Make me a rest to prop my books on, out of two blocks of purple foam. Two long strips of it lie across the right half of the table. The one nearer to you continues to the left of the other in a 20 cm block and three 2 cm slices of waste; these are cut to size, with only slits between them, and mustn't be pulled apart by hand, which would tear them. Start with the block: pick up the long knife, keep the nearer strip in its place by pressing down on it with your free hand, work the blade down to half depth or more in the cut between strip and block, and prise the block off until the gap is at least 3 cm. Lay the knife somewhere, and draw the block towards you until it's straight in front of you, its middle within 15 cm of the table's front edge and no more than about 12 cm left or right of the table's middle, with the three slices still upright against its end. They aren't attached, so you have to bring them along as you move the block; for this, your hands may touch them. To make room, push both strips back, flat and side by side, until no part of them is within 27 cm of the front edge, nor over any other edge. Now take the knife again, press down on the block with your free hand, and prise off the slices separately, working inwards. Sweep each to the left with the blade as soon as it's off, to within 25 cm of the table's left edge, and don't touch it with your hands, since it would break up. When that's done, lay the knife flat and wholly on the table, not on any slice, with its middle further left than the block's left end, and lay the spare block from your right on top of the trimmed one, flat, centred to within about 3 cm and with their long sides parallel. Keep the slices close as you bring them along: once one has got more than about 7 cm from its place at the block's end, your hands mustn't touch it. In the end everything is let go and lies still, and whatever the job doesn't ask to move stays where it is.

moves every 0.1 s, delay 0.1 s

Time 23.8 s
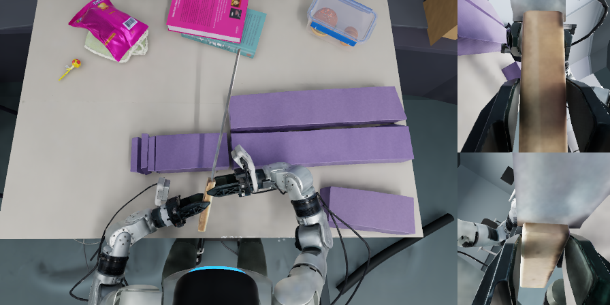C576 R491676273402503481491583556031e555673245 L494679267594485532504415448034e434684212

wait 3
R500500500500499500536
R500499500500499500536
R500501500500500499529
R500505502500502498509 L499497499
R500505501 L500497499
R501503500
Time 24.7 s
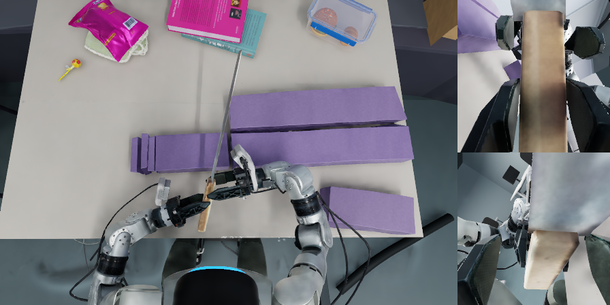C576 R491675273402502480490582556065e555672246 L494679267594487532506415448034e433684212

R501502500
R515501503
R530501507
R540500509
R529501506
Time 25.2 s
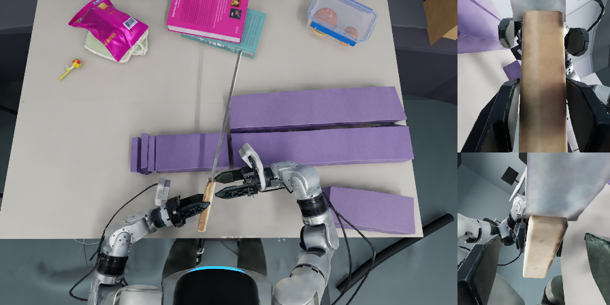C576 R498676274402502481491582556065e558671245 L494679267594486532505415448034e433684212

R519501507502502496500
R513504509505504491500
R515506514508508486500
R516507517510510484500
R518507518511511483500 L502501501498499499490
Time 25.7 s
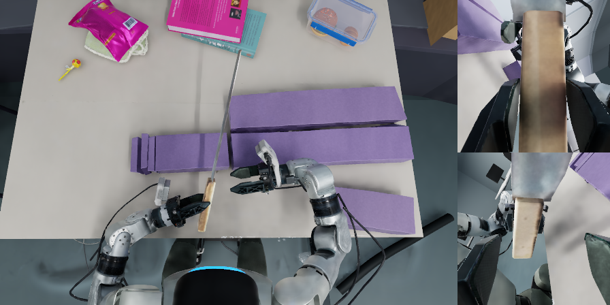C576 R506678278402514487503579561065e563666244 L494679267594486532505415448034e434684212

R519508519512511482500 L504502501497498498490
R519508519512511482500 L510505503493496497490
R520508519511511482500 L514508502489495496490
R520508519511512482500 L518509502487494496490
R521509519511512482500 L519509501487494496490
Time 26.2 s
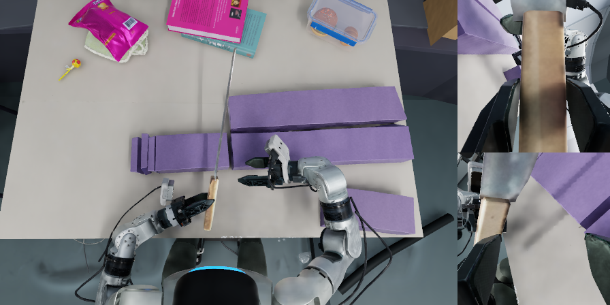C576 R514681285409540506533564570065e567663242 L497681268591486539505411456034e437686211

R521508519511512482500 L520508501487494496490
R522509519511512482500 L520508501487494496490
R522508519511512482500 L520508501487495495490
R523508519511512482500 L521508500488495495490
R523508520511512482500 L521509499488496495490
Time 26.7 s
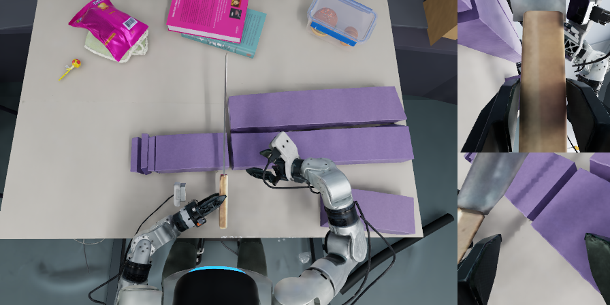C576 R522685293424560527558541571065e568662241 L505685271585490551504404474034e446690207

R524509519511512482500 L521510499487496496490
R524508519511513481500 L517509498490497498490
R524508519511513481500 L515507497492498498490
R522506517510511484500 L511504495496501500490
R520506516509510486500 L508502495
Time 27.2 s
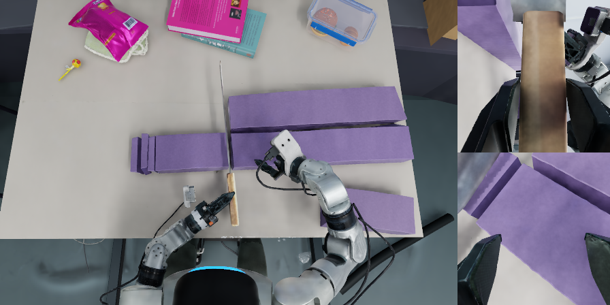C576 R531688300448571548576513564065e568662241 L510688272580493560501401488034e453691204

R514510510505506491500 L506501494
R508514505502504495500 L506500494
R506515502501502497500 L506500494
R505513502 L506500494
R505511503 L505500495
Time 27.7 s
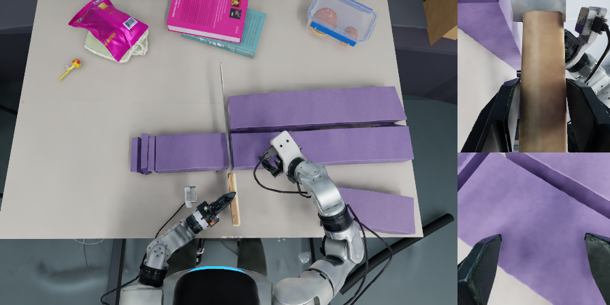C576 R534693302457573554580502560065e568664240 L511688272580494560501401489034e454691204

R504507503 L504500497
R504507502 L502500499
R504508501
R504509501
R504508502
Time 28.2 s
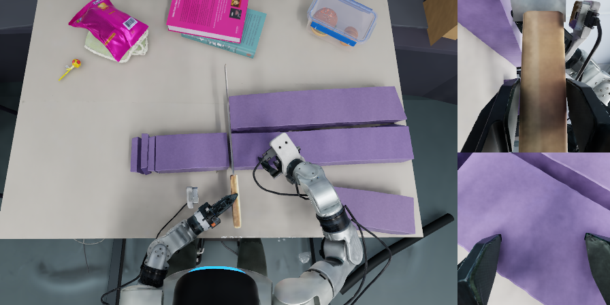C576 R534696303458572555580501560065e568666239 L512688271581495558501401489034e454691204

R504508501
R505507500
R505507499
R506507498
R506507498
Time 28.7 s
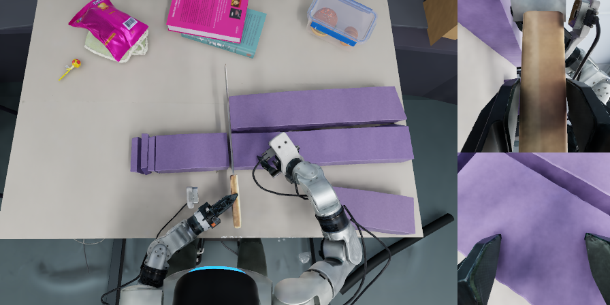C576 R534696303457571556580501560065e567666238 L512688271581495558501401489034e454691204

R506507498
R505506499498502498500
R505506499
R505505499
R504504499
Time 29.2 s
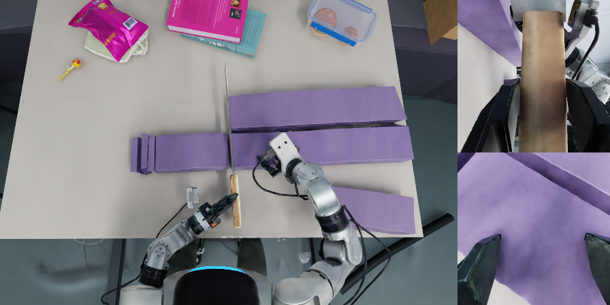C576 R534696303457571556580501560065e567666238 L512688271581495558501401489034e454691204

R504504499
R504504499
R504505499
R504504499
R504504499
R504504499
R504504499
R505504499
R504505499 L500508500496500499490
R504504499 L499515501493500498490
R504504499 L500520501489500500490
R504504499 L500519502488500501490
R504505499 L501517502491500508490
R504504499 L501516502494500514490
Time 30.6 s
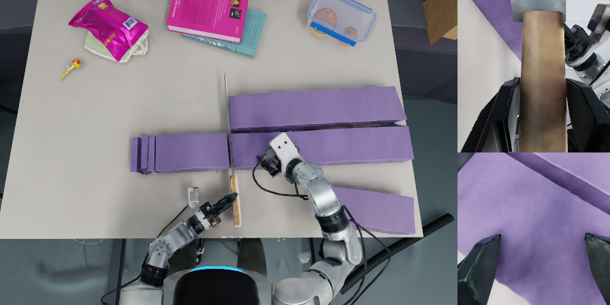C576 R534696303457571556580501560065e567666238 L512695271581503559504400501034e454691204

R504504499 L492509500497500513490
R504504499 L486503499499500508490
R504504499 L483500498500500504490
R504504499 L487499500
R504505499 L488500500e499499497
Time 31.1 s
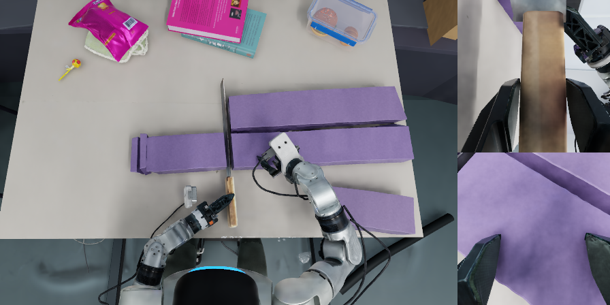C576 R534696303457571556580501560065e567666238 L509699271580517557518402504034e452691205

R504504499 L489499500500500501490e500499497
R504504499 L487500499
R504504499 L488501499
R504504499 L488500499499499501490
R504504499 L488499500
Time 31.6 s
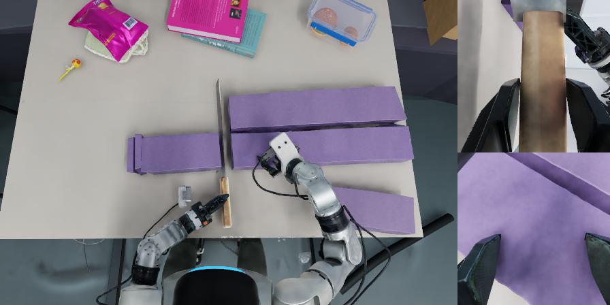C576 R534696303457571556580501560065e567666238 L505699271580518557519402504034e451691204

R504505499 L490500500
R504504499 L493500500
R504504499 L496500500
R504504499 L496500500
R504504499 L496500500
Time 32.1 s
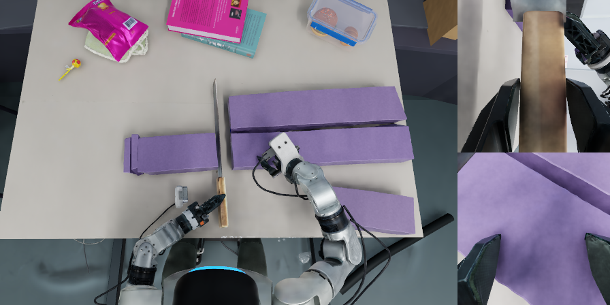C576 R534696303457571556580501560065e567666238 L503699271580519557520402505034e450690204

R504505499 L496500500
R504504499 L497500500
R504504499 Le504501499
R505504499
R504505499
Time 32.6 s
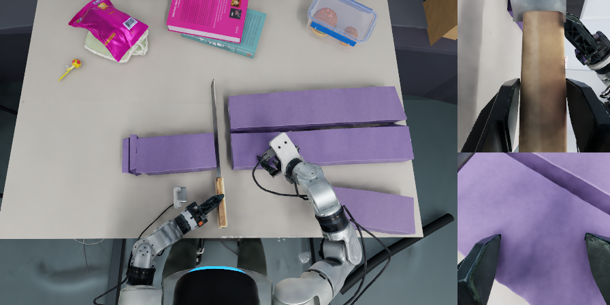C576 R534696303457571556580501560065e567666238 L502698271580518558519402505034e449690203

R504504499
R504504499
R504505499
R504504499
R505504499
R504504499
R504504499
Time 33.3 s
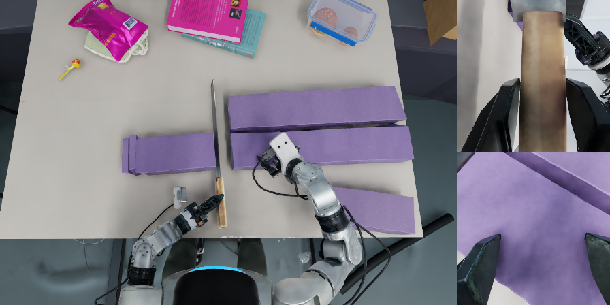C576 R534696303457571556580501560065e567666238 L502699271580519557520402505034e450690203

R504505499 L501492500503500496490
R504505499 L501485499505500492490
R505504499 L502480499506500488490
R504504499 L502479498506500487490
R504494499 L500474497510501488490
R504485499 L497471496514501490490
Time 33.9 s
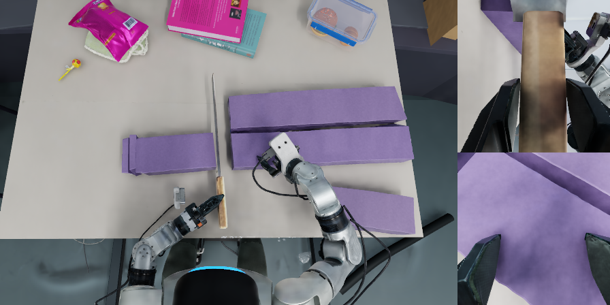C576 R534696303457571556580501560065e567666239 L503693270581505559508400498034e450690202

R498484499 L482479497515501497490
R490485502 L469491497513500503490e484494497
R485485504503498502500 L469500499508499505490e486495497
R484487505503498502500 L467500500506498504490
R483487505503498501500 L462502500505498506490
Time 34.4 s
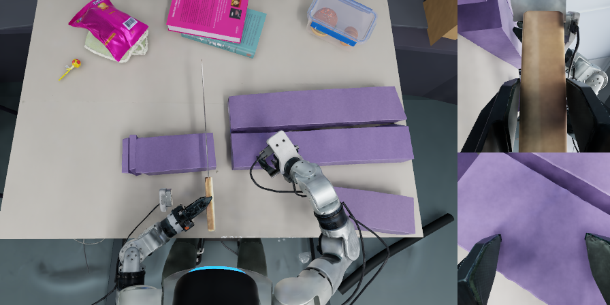C576 R533694302461575554581501558065e566665241 L494686269581492558505402480034e446688201

R478486505502497501500 L455502501505498508490
R484488504502498500500 L466500502504498505490
R483491503502496499500 L465500503501498506490
R482493502502494497500 L462500503499498507490
R478492502502491496500e496487513 L454499504498497509490
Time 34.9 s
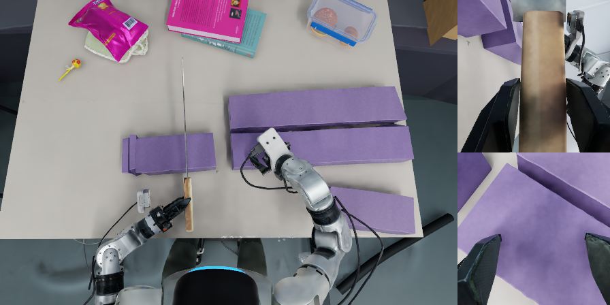C576 R526692303460575553579500561065e562665245 L480688269582499557515404476034e437684201

R484494502502493497500e499487509 L464495504499497504490
R483495501501493498500 L463495505499497505490
R479494502502493498500 L459495505498497506490e485488506
R477492503502491497500 L451496505498497508490e482484508
R483493502502493498500 L462495505499496505490
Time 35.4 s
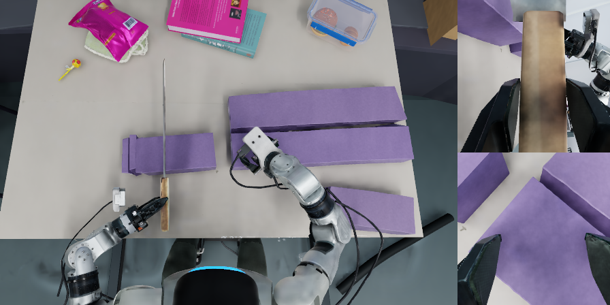C576 R519691304460577549573495569065e560662250 L465688269581510557526406480034e428677203

R484494503501494497500 L461497505499496507490
R481493503502493497500 L458495505500496508490
R478493503502491496500e490485513 L449496506499496511490
R485494502502494497500e495486509 L460496506500496507490
R482494502501493498500 L460496506500496507490
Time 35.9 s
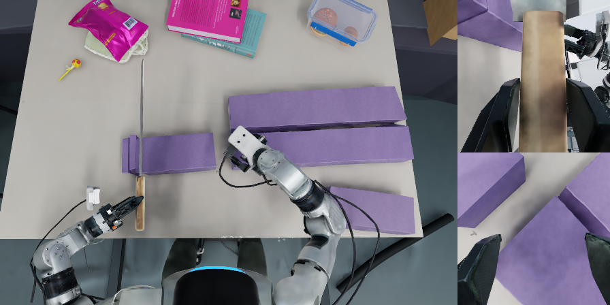C576 R513691304461580545565490575065e556658254 L450688270579521557536408483034e422670206

R479493502501493498500 L457495505500496508490
R477492503502491497500 L450494506499497511490
R482493502502493498500 L461495506500496508490
R484493503502494498500 L462502505500496512490
R481492503502493498500 L460506505500496517490
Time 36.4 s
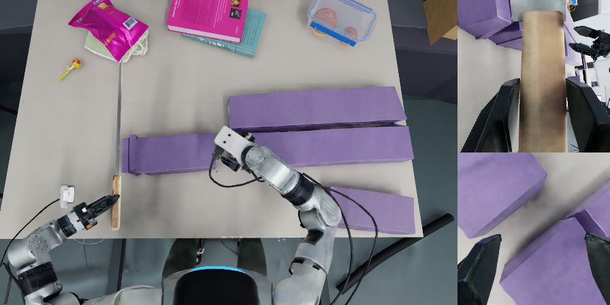C576 R507691304461583540557487581065e552655258 L435689270576531558546412488034e417661210

R484491504502494499500 L456511506498496523490
R491492504502497500500 L458513506498496524490
R495492504 L460514505498496525490
R495491503503499502500 L460514505498496526490
R495490503503499502500 L459514506498496526490
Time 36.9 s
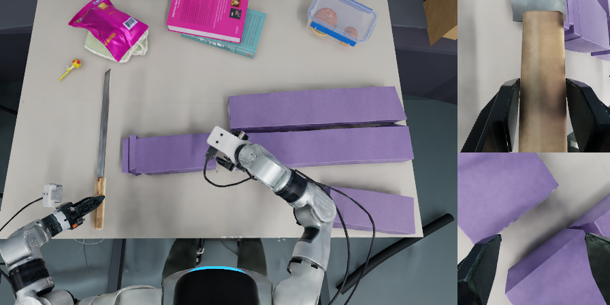C576 R503691304462584538553486584065e549653260 L421697270562555556569428494034e416657212

R495490503503499502500e502491501 L458513506498496526490
R496492503502499502500e502491501 L460511506498496526490
R496496501 L463509505499496524490
L469505506500497520490
L475503507500498521490
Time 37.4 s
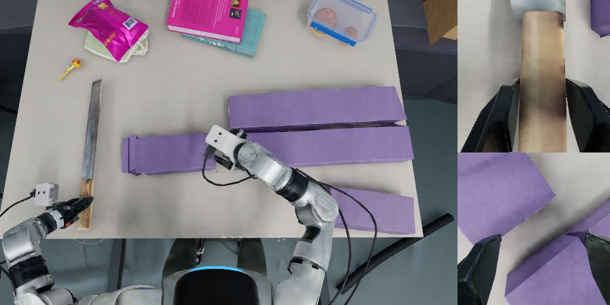C576 R502689305460583539552485584065e550651260 L409706270539575553588453500034e416656213

L479502507500498522490
L484499507500499518490
L484498506500498516490
L483499505500497517490
L483500504500497518490
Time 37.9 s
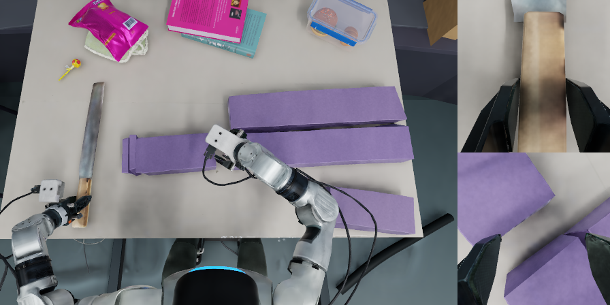C576 R502689305460583539552485584065e550651260 L406709271523583551597474499033e416657213

L484498503500497514490
L482497504500497514490
L481499504499497516490
L482499503499497515490
L485498501499497510490
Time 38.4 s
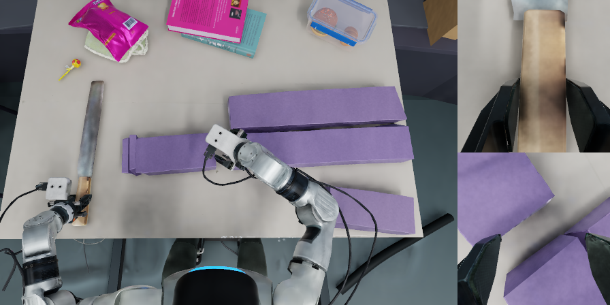C576 R502689305460583539552485584065e550651260 L404711273509586550600491498033e416658212

L486497499500497506490
L486497499500496504490
L486496500501496504490
L486497499500496504490
L488496500501497504490
L491497500500498503490
